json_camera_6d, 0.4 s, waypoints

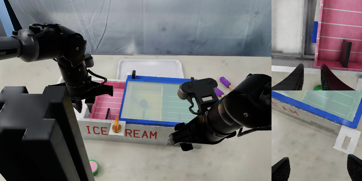R 136 104 547, -14 41 90, 95 -21 24, 74. L -138 46 660, 2 66 75, 100 1 -3, 22. Camera 592, 0 -75 -66
{"right": {"position": [0.136, 0.104, 0.547], "rotation": [-0.293, -0.886, 0.359, 0.946, -0.214, 0.244], "gripper": 0.074}, "left": {"position": [-0.138, 0.046, 0.660], "rotation": [0.029, -0.750, 0.661, 0.999, 0.011, -0.031], "gripper": 0.022}}

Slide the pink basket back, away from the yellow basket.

{"right": {"position": [0.136, 0.104, 0.548], "rotation": [-0.305, -0.880, 0.363, 0.942, -0.223, 0.251], "gripper": 0.074}, "left": {"position": [-0.088, 0.043, 0.678], "rotation": [0.090, -0.780, 0.619, 0.996, 0.054, -0.077], "gripper": 0.022}}
